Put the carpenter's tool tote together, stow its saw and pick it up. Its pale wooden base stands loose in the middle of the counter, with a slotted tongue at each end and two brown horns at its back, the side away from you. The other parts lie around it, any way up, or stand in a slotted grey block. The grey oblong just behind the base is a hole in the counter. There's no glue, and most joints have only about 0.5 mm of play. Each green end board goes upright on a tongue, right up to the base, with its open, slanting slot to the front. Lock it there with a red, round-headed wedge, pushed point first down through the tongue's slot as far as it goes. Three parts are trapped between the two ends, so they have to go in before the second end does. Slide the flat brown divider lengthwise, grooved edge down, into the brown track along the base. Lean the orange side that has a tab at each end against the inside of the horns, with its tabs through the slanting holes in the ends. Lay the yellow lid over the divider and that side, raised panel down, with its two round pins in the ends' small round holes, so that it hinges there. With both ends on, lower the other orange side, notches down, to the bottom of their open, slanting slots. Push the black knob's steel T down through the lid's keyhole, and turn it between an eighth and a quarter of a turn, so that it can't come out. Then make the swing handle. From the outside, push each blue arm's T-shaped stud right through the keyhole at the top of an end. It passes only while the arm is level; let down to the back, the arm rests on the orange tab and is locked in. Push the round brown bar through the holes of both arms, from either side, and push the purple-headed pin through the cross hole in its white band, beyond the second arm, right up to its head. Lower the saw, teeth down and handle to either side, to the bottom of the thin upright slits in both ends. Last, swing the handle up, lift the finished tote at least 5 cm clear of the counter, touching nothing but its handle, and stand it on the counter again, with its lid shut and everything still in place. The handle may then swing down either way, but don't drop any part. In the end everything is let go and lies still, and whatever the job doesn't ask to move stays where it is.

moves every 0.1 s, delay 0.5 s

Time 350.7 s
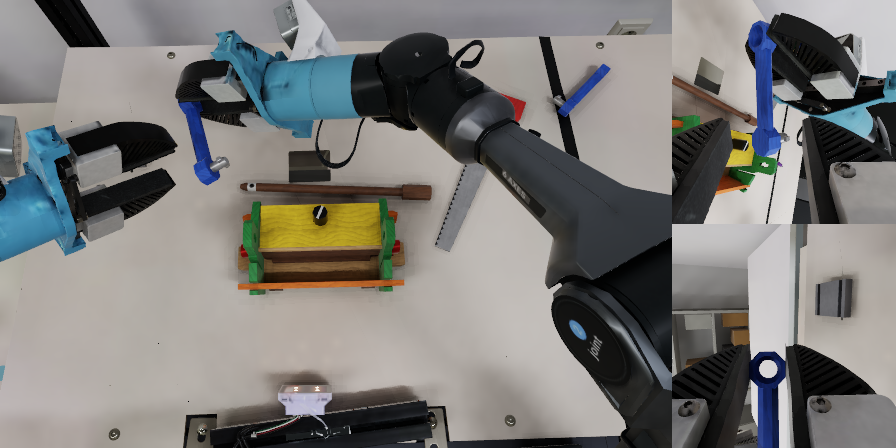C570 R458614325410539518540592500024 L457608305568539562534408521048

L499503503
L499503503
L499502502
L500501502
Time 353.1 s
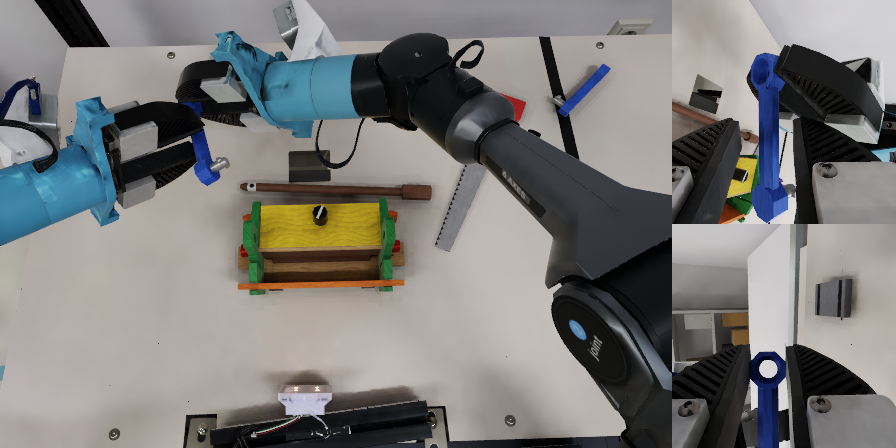C570 R458614325410539518540592500024 L462614315567540563533408522036

L503500499500501500465
L502500499500500500479
L501500499500500500488
L501500499500500500488
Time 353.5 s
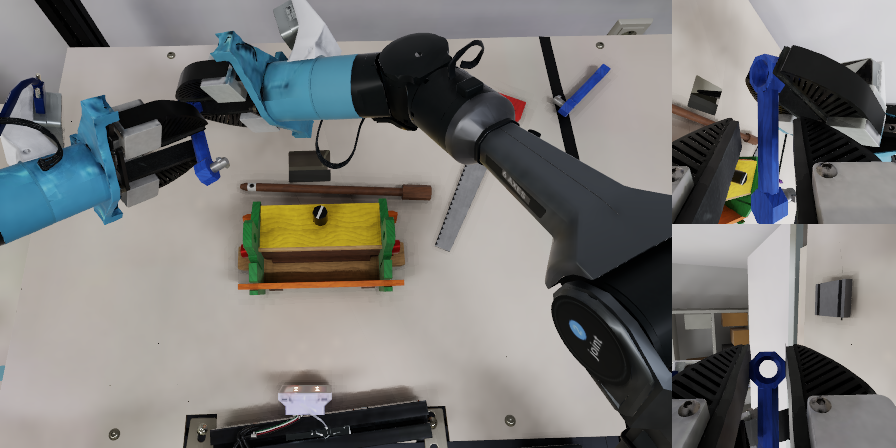C570 R458614325410539518540592500024 L462614316567540563533408522036

L501500499499500500488
hold
hold
hold
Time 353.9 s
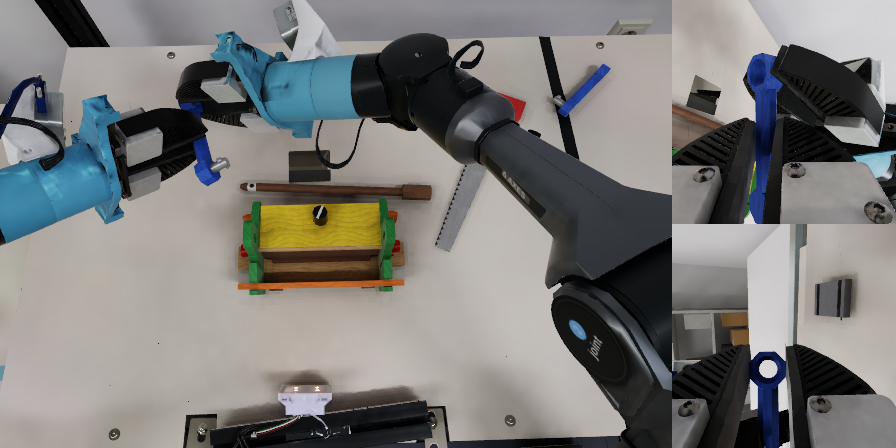C570 R458614325410539518540592501024 L463614316567540563533408522013

hold
R500499500499500500515
R500499500500500500515
R500499500500500500513
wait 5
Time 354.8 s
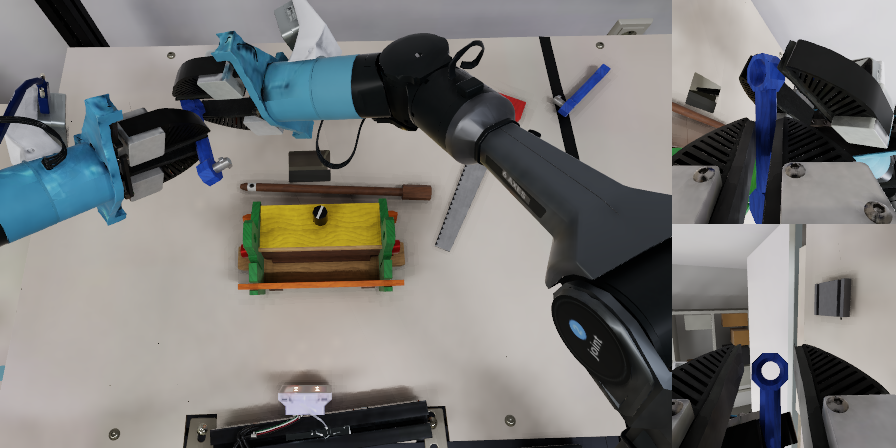C570 R458614325410539518540592500037 L463614316567540562532408524013

hold
R512495498
R524491496
R527490494
R527493494
R527495484500498496500 L500500496503503503490
R529495474500496492500 L501500492505505507490
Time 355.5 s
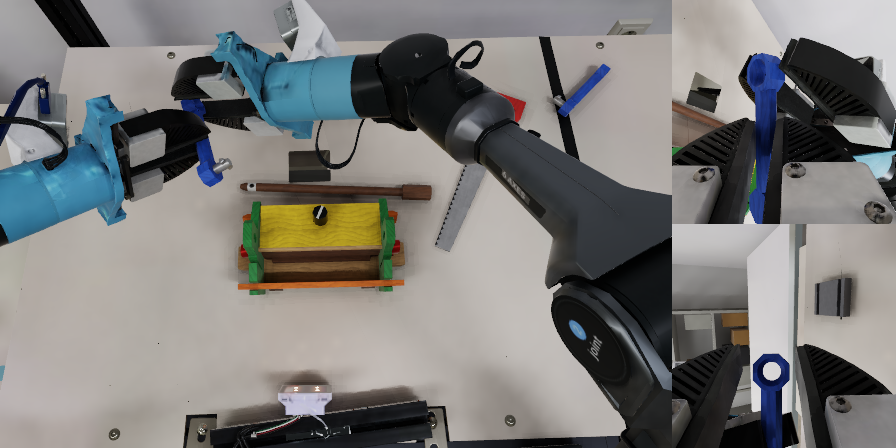C570 R458614324410539518540592500038 L463614316567540562533409523013

R532494468500496490500 L501499488506507509490
R525497475499497492500 L502500490504506507490
R525501474499498490523 L500508491502506508490
R527504472499498488523 L500514491501507509490
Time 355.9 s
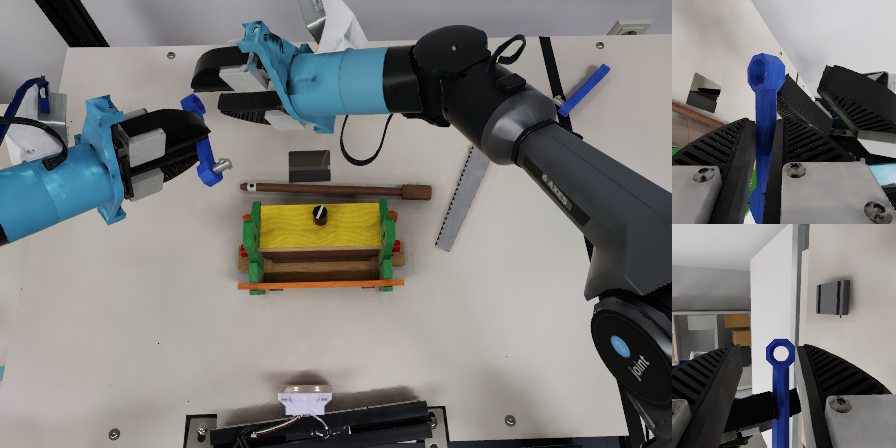C570 R465609323410539519539592501038 L463614315567540562534409523013

R532505467499498486513 L499518490502508511490
R526505474499499489500 L500514492501507509490
R528507475499500488500 L499519492500507509490
R531509475500502487500 L498524491499507510490
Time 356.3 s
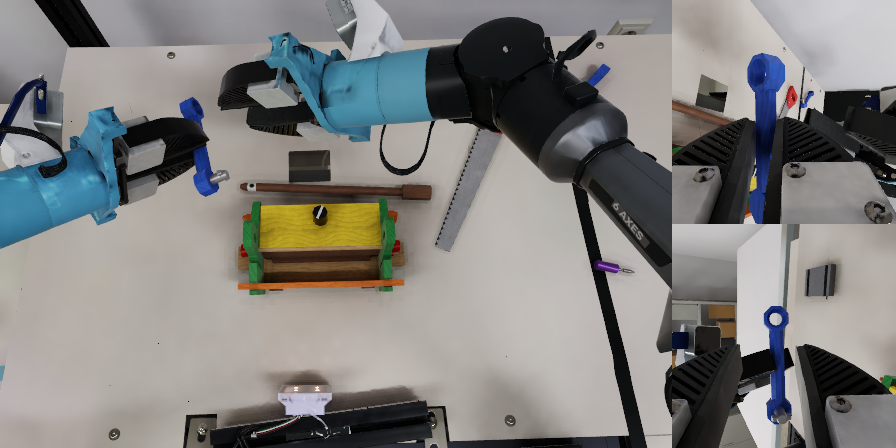C570 R474605315413546517547588505042 L463614313567543561543411515013

R537510472500502485500 L497530491499508511490
R529509479500502488500 L498526493498506509490
R531510481500503488500 L500532493496506509490
R534511480500504487500 L503538492494506509490
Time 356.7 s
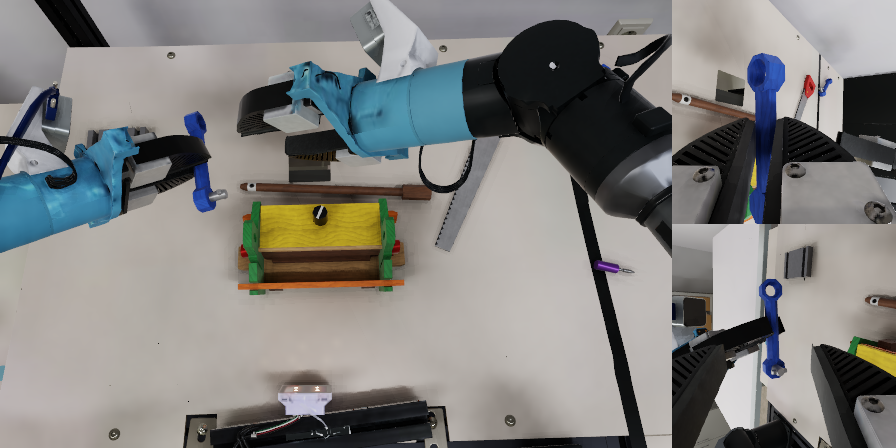C570 R482604307419556516558581508060 L463618310567548557553416510013

R541512478501505485500 L505545491494507510490
R531511484500504488500 L504536492495505508490
R533511485501505488500 L502523495496503505490
R536511485501507488500 L501513497497501502490
